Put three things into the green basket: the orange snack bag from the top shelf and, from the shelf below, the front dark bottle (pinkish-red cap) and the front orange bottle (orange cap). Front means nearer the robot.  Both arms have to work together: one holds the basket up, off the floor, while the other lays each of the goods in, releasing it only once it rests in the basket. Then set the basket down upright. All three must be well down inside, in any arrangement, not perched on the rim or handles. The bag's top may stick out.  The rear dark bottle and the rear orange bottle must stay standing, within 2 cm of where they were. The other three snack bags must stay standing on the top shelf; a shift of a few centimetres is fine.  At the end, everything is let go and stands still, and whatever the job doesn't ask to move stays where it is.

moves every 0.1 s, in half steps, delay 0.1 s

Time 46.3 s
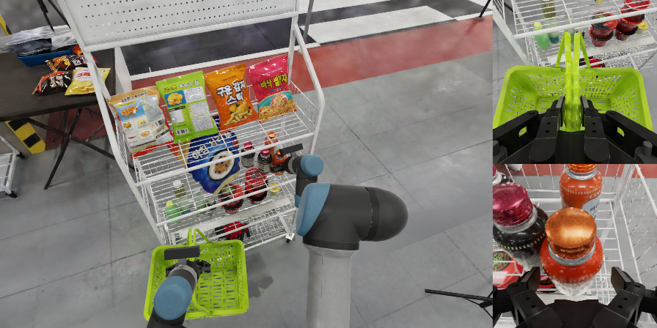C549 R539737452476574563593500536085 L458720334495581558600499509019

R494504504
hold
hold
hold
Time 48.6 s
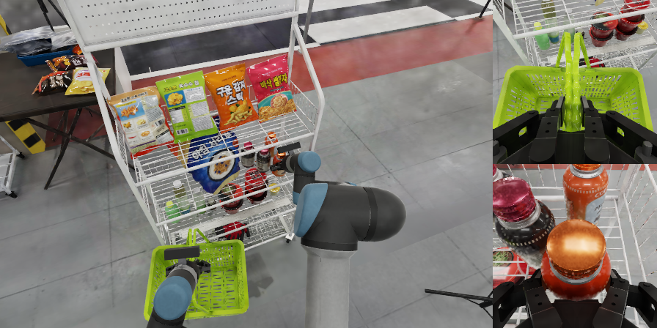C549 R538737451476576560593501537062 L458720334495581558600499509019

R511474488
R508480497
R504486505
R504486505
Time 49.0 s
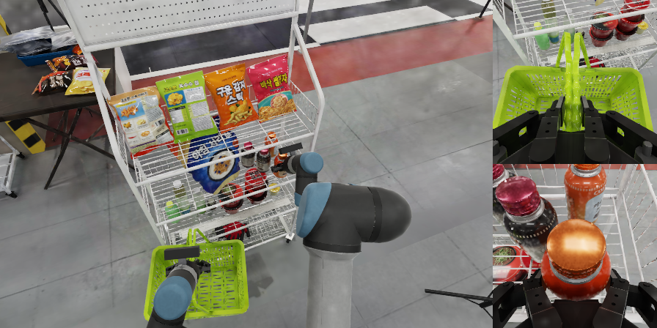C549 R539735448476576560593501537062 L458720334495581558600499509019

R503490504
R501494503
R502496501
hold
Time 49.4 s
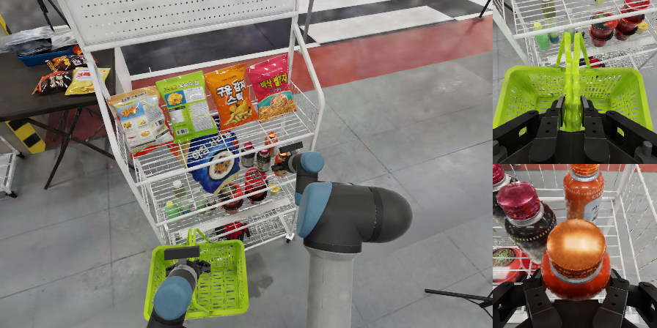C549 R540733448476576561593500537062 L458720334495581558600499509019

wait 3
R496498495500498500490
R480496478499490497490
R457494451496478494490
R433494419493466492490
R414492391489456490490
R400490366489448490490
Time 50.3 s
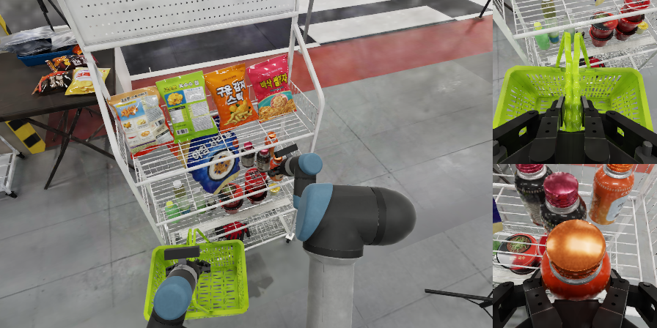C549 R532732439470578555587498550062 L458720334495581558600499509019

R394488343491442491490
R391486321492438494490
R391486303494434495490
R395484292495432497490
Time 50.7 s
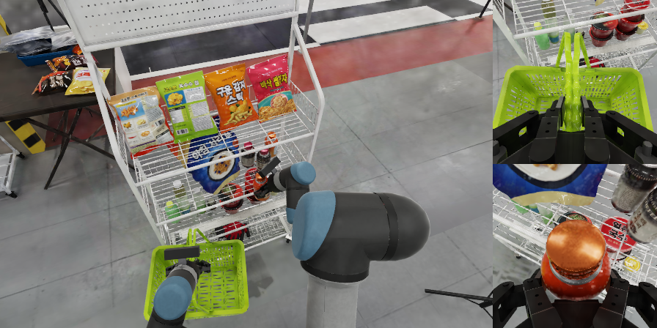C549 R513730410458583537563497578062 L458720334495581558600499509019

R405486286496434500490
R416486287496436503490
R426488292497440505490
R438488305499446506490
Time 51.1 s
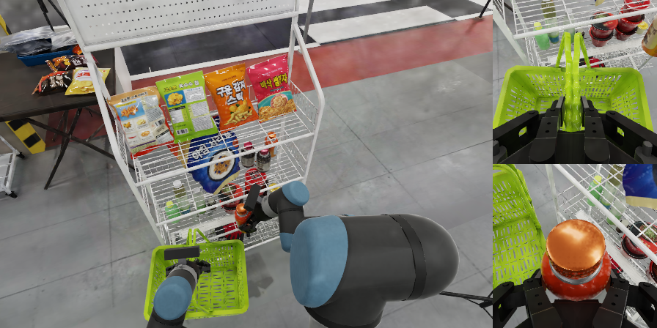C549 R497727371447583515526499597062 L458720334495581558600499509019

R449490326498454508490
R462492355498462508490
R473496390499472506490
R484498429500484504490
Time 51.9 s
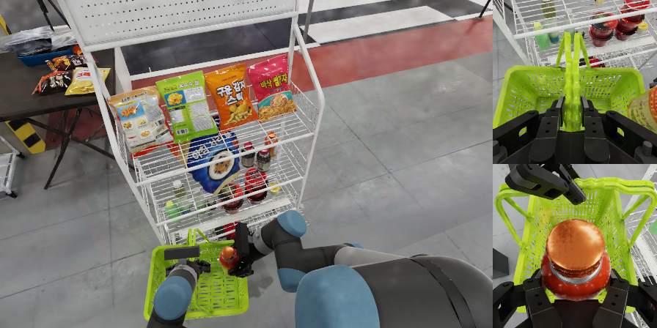C549 R487724335440580496492499600062 L458720334495581558600499509019

R497502496
R499502497
R499504497
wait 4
R492512503
R471536512500494500490
R443574523500488500490
R416614524500482500490
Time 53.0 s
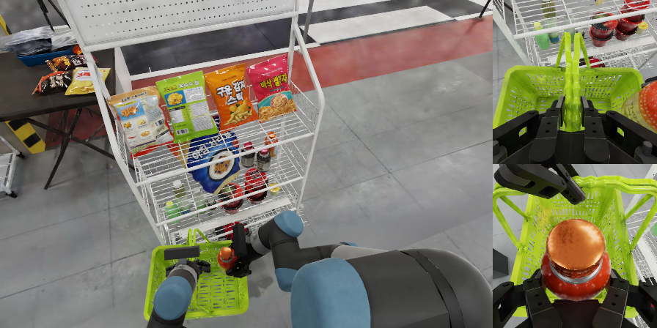C549 R484728336440580494490499600062 L458720334495581558600499509019

R398650515498478499490
R388676499498476499490
R391686480500476500490
R404678464500480500490
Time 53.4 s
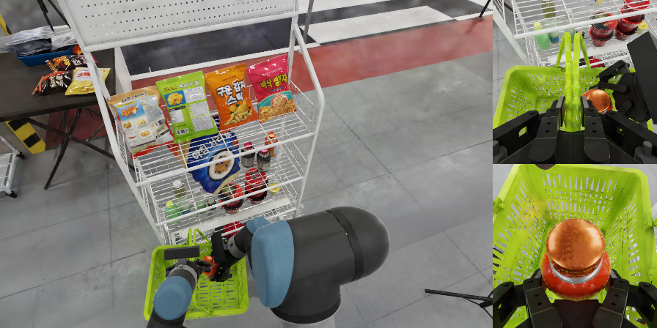C549 R465755339441580486476500597062 L458720334495581558600499509019

R425650457500484500490
R455600466498490499490
R480546483
R496512495
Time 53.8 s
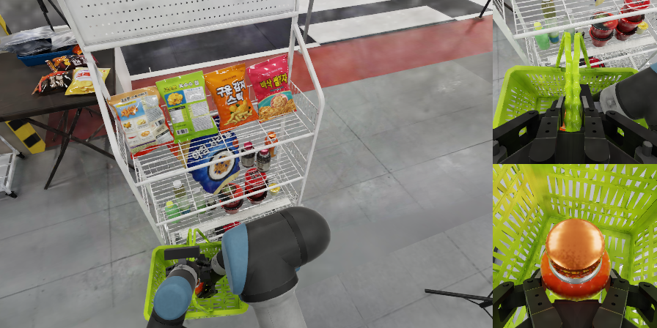C549 R453779332443580480467500595062 L458720334495581558600499509019

hold
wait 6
R464504500
R397508495
R367508488
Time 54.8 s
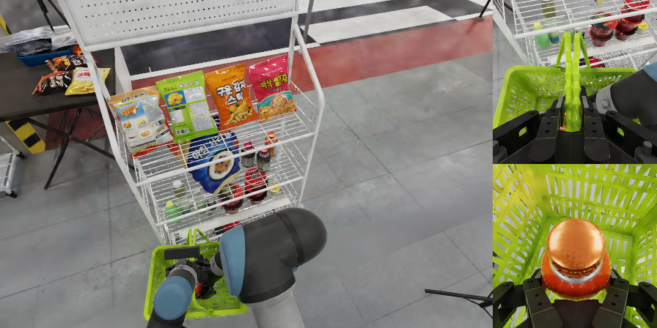C549 R449780332443580480467500594062 L458720334495581558600499509019

R412504489
R473500495
hold
hold
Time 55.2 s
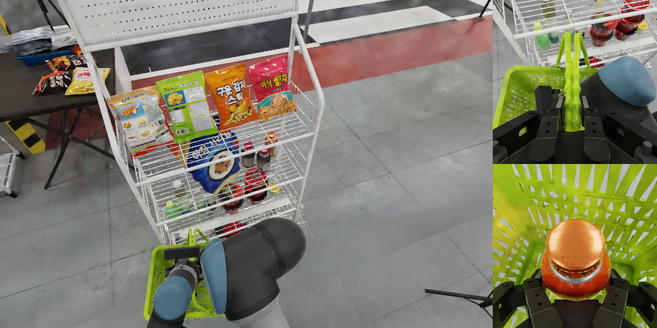C549 R435781331443580480467500594062 L458720334495581558600499509019

hold
R500502500
R500504500
R500506500
R499506502
R499506502
R499506502
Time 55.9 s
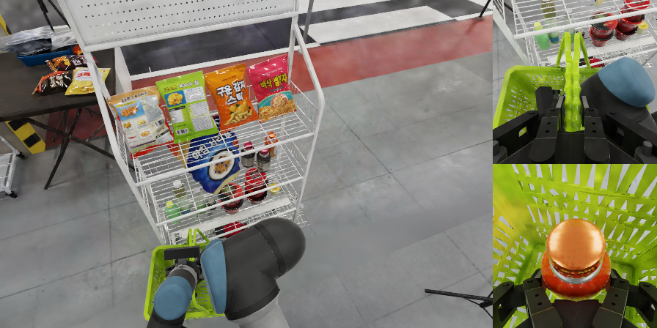C549 R435782331443580480467500594062 L458720334495581558600499509019

R500506500
R499506502
R499506502
R499506502
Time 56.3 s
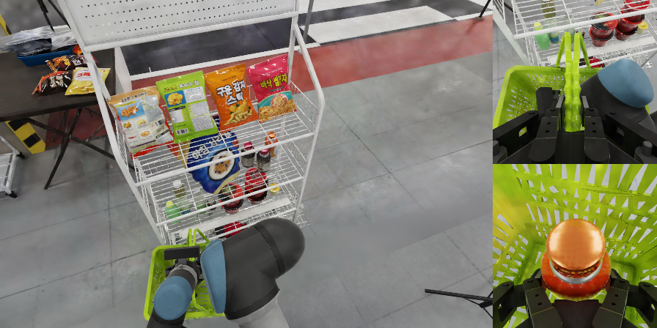C549 R435783330443580480467500594062 L458720334495581558600499509019

R500508500
R499508502
R499508502
R499506502
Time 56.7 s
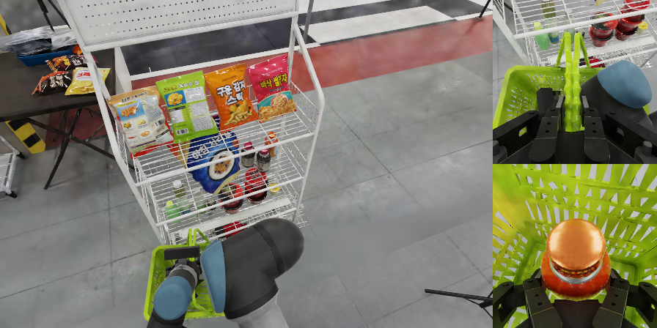C549 R435784330443580480467500594062 L458720334495581558600499509019

R499506502
R500500500
hold
hold
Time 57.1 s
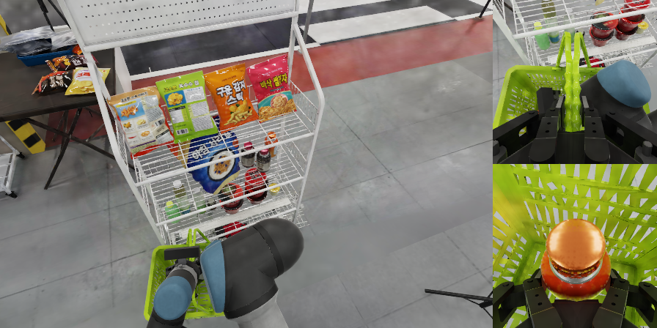C549 R435784331443580480467500594062 L458720334495581558600499509019

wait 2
R499502502
R499504502
R500504500500500500523
R501502498500500500523
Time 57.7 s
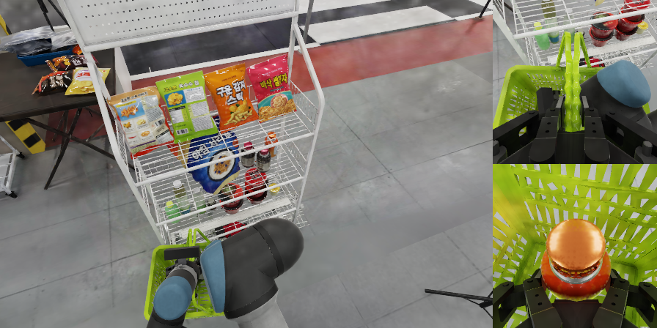C549 R435784331443580480467500594062 L458720334495581558600499509019

R501502498500500500523
R501502498500500500516
R501500498
hold
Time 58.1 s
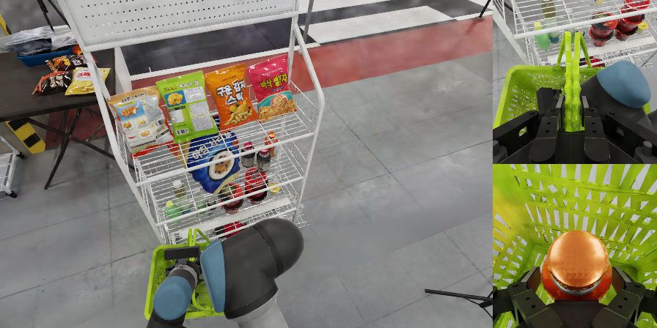C549 R435784331443580480467500594085 L458720334495581558600499509019

R520486501
R539474502500504500500
R569454506500506500500
R586444508500508500500
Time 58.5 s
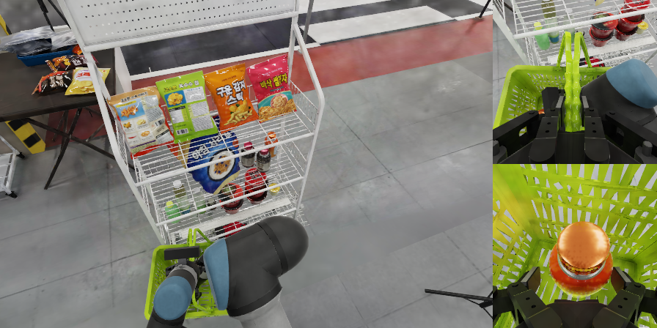C549 R439782331443580481468500595085 L458720334495581558600499509019

R597434511502508501500
R596432510502508501500
R591428510502508501500
R588424511500510500500
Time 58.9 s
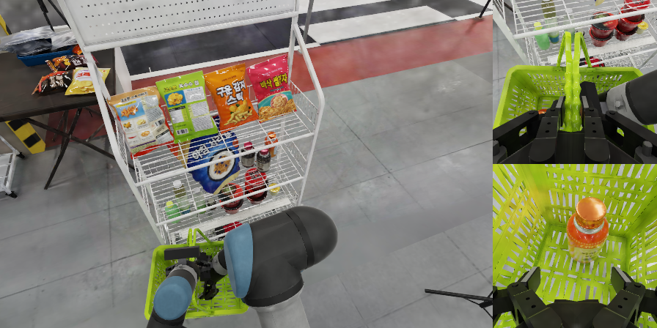C549 R457771332442580484473500596085 L458720334495581558600499509019

R582418510500514500500
R577412508500516500500
R572408508502516501500
R571406507500516500500
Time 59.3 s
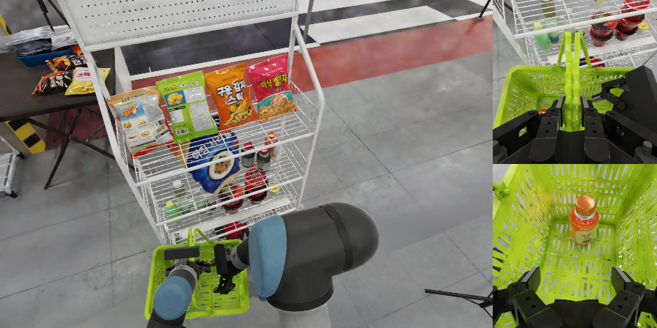C549 R471756334441580489482500598085 L458720334495581558600499509019

R571406507500516500500
R571406507500516500500
R546440506502510501500
R519474503
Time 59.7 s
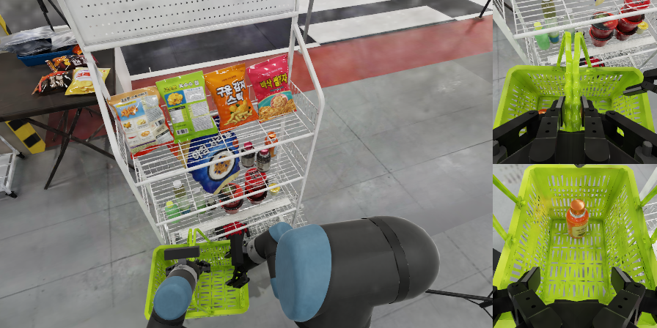C549 R484740335440580495491500600085 L458720334495581558600499509019

hold
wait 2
R502500505498502499500
R507500526499508497500
R513500558502518496500
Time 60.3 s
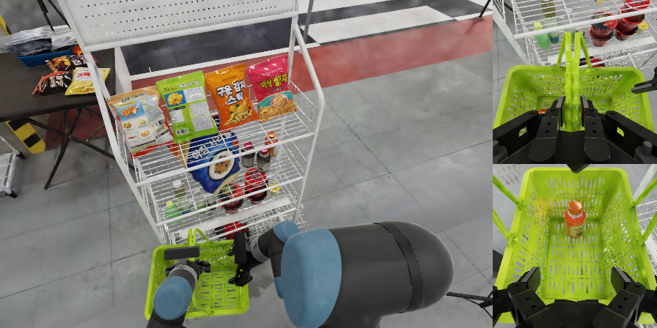C549 R485739335440580496492499600085 L458720334495581558600499509019

R521502591503528495500
R530502621505538496500
R540502642505544496500
R550500658505552498500
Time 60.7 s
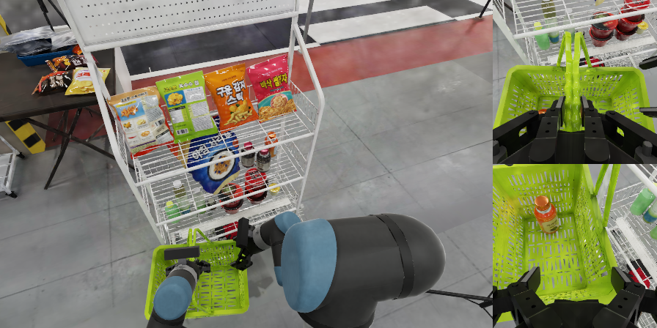C549 R489739353443581509511498599085 L458720334495581558600499509019

R558496669504556500500
R568492676507562504500
R574488677509562505500
R580486673511564510500
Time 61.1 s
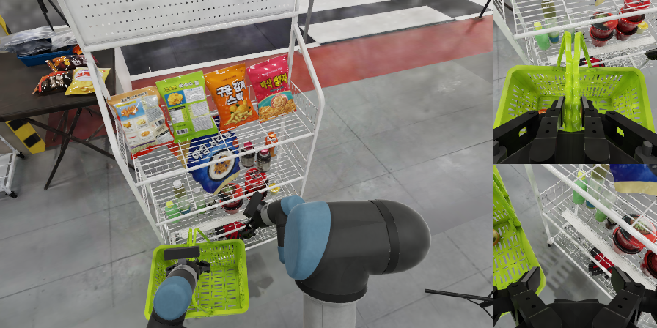C549 R500737383449580531546494589085 L458720334495581558600499509019

R585482664512562513500
R587480652512560515500
R586478636513556518500
R581478620513552518500
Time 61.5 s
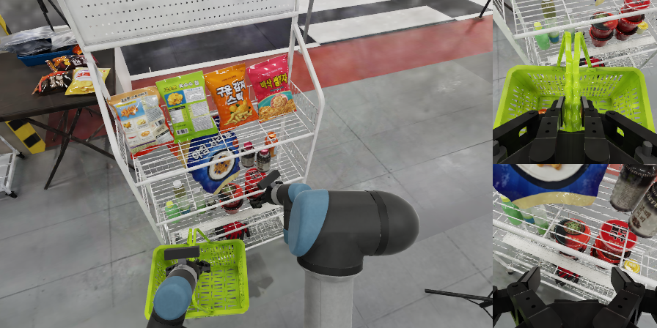C549 R515734413460573555576493564085 L458720334495581558600499509019

R574480601512544517500
R562482581511536514500
R549486558509526513500
R531492536504516509500
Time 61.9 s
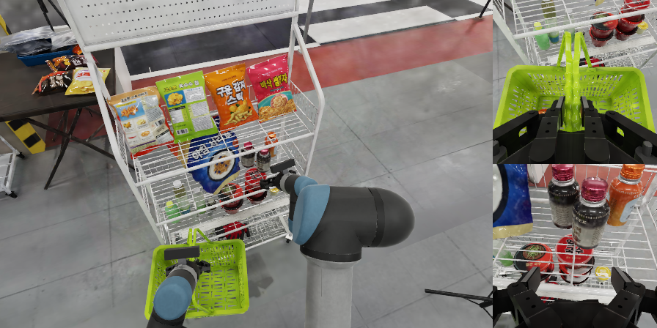C549 R527730429469566569590498543085 L458720334495581558600499509019

R516498517503506504500
R506502505
R504502502
hold
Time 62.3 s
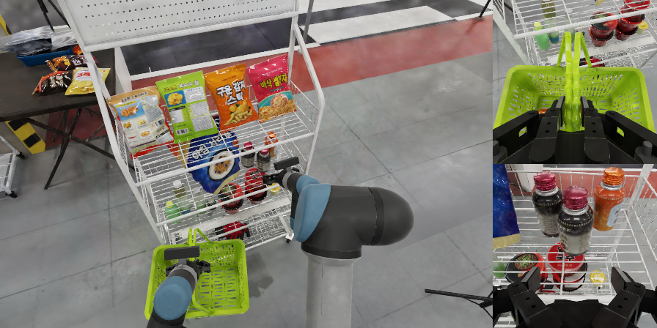C549 R530729433471563572593500537085 L458720334495581558600499509019

R502504501
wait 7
R498504513498502499500
R488514546494502499500
R471528584490500497500
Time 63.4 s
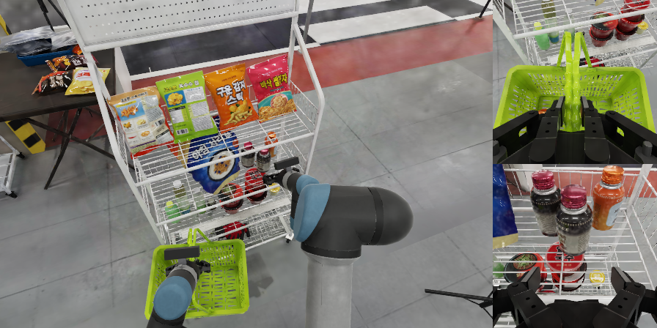C549 R530730435472563572593500536085 L458720334495581558600499509019

R456538608488498496500
R449540609489500495500
R451534592488500496500
R461524559492500498500
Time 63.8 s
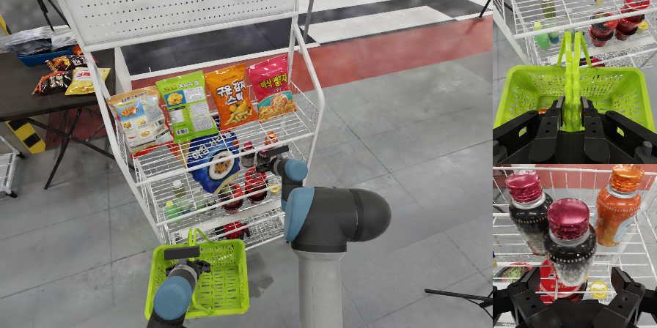C549 R525735451473568568593500536085 L458720334495581558600499509019

R479512523
R492506503
R496502498
R496500498
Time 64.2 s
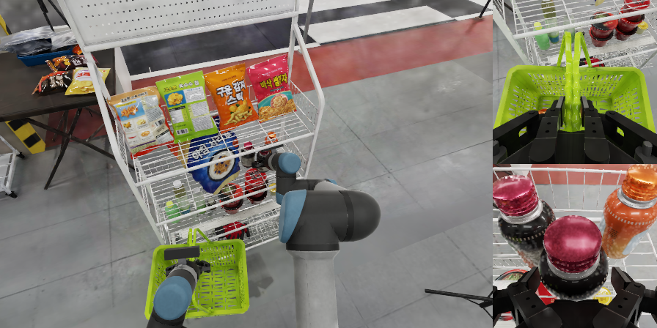C549 R520738459474570566593500536085 L458720334495581558600499509019

R496500498
R496500498
R496500498
R496500498
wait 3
R498500499500500500460
R498500499500500500460
R500500500500500500460
R500500500500500500460
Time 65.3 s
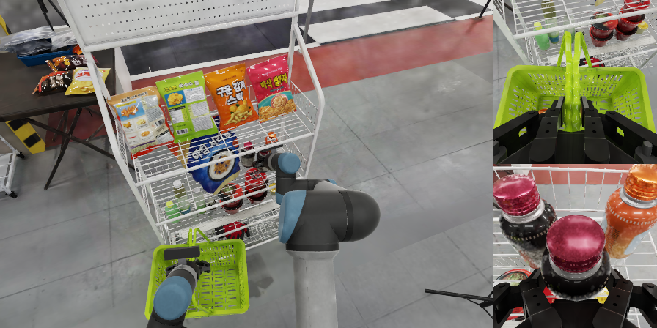C549 R520738458474571566593500536065 L458720334495581558600499509019

R500500500500500500460
R500500500500500500460
R500500500500500500460
hold
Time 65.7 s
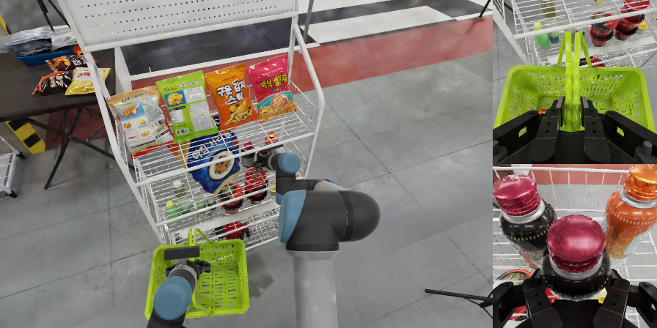C549 R520738458474571566593500536063 L458720334495581558600499509019

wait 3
R502494496
R503490495
R505482487
R508474484
R512466481
R512464481
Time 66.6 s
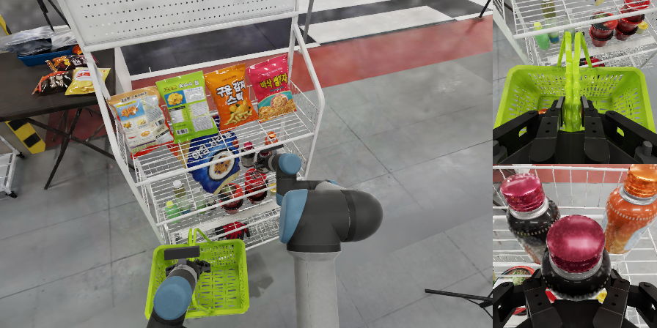C549 R520736455474571565593501536063 L458720334495581558600499509019

R510472489
R506480496
R504486505
R504486505
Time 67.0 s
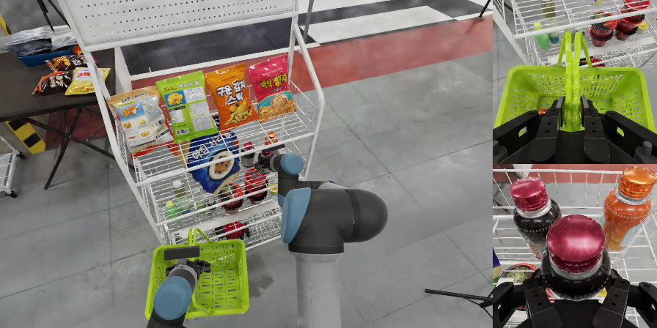C549 R521734453474571565593501536063 L458720334495581558600499509019

R504486506
R504486506
R502486505
R503486504
R503486504
R503490504
R503492504
R503492504
R503492504
R503492504
R501492503
R501494503
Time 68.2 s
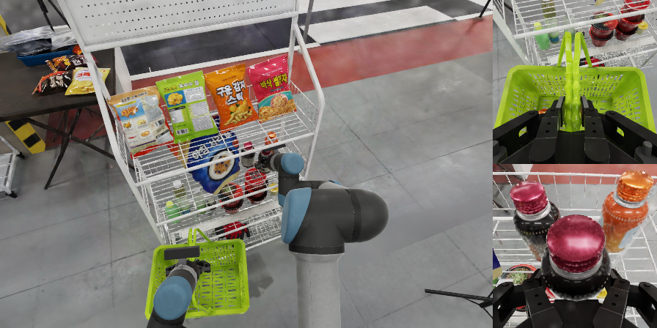C549 R522733453474571566593501536063 L458720334495581558600499509019

R501496503
hold
hold
hold
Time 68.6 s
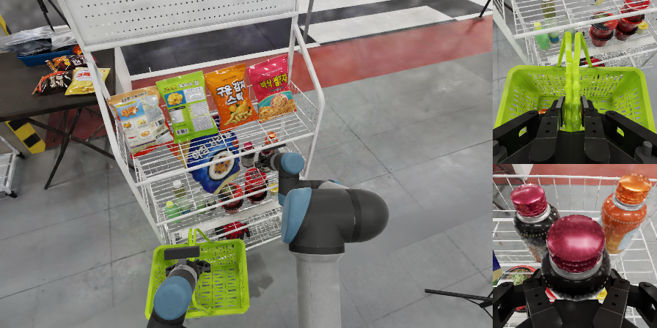C549 R522732454474571566593500536063 L458720334495581558600499509019

hold
R496500494499498497490
R488502476497490496490
R475502452493480492490
R458504423492470489490
R449504398489462486490
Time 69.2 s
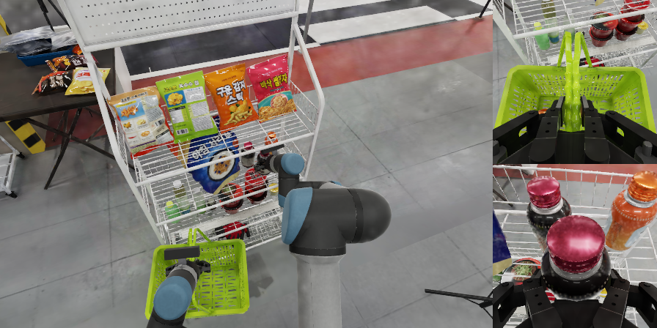C549 R519732448471573562590498544063 L458720334495581558600499509019

R438504370489454486490
R434502348487448486490
R429502327488442487490
R431500310489438490490
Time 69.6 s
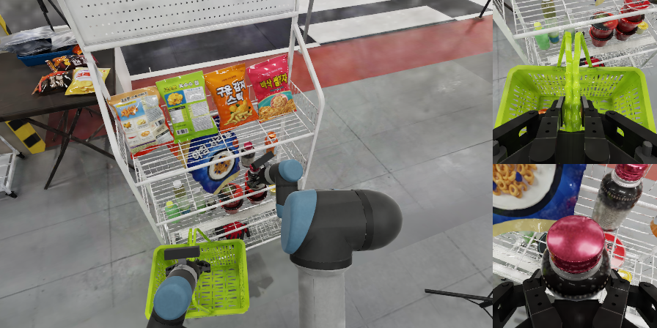C549 R509733425462579547573495568063 L458720334495581558600499509019

R432500297490436493490
R437496288493436496490
R442496284494438499490
R448494285496442503490
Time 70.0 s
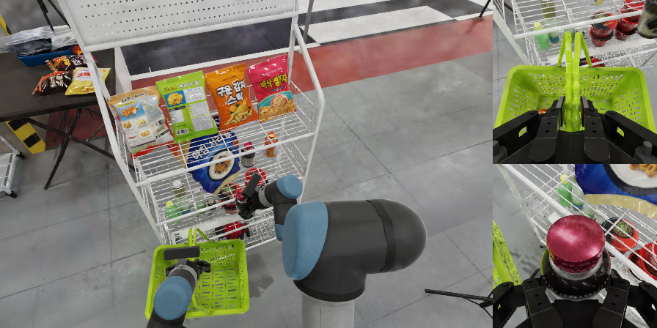C549 R497732389451583526540496591063 L458720334495581558600499509019

R456494296495446504490
R462492310496452507490
R471494333496458507490
R478494359498466508490
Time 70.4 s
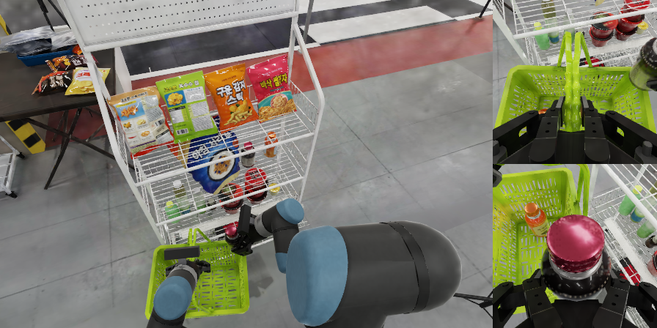C549 R490731353443582506508498600063 L458720334495581558600499509019

R483498393499474506490
R489498429498484504490
R493502465497494501490
R498502486
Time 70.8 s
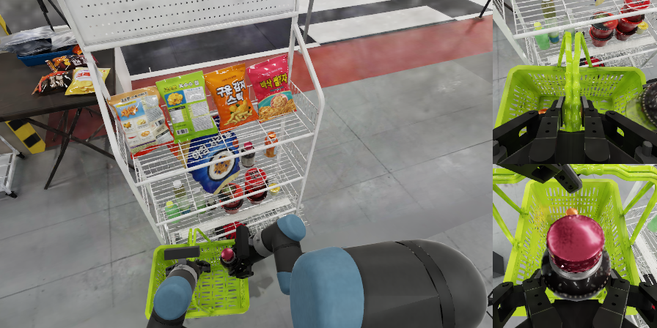C549 R487730337440580498494498600063 L458720334495581558600499509019

R497504492
R498504490
R500504491
R500504491
R500506491
R499504493
R499504493
R499504493
R499504493
R499504493
R499504493
